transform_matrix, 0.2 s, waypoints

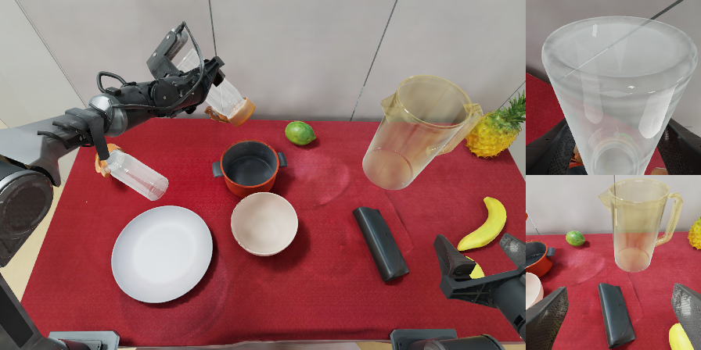R 142 -312 289, 89 2 -45, 2 -100 -1, 91. L 529 103 224, 78 -31 -54, 21 -69 69, 65. Camera -2 -1 702, 53 -2 -85, -1 -100 2
right matrix: 0.451 0.022 0.892 0.142 0.003 -1.000 0.023 -0.312 0.892 -0.008 -0.451 0.289; gripper: 0.091
left matrix: 0.585 0.208 0.784 0.529 0.654 -0.692 -0.305 0.103 0.479 0.692 -0.541 0.224; gripper: 0.065

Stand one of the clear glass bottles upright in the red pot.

right matrix: 0.427 0.099 0.899 0.181 0.020 -0.995 0.100 -0.293 0.904 -0.025 -0.427 0.292; gripper: 0.090
left matrix: 0.622 0.270 0.735 0.525 0.698 -0.616 -0.365 0.092 0.354 0.740 -0.572 0.227; gripper: 0.052
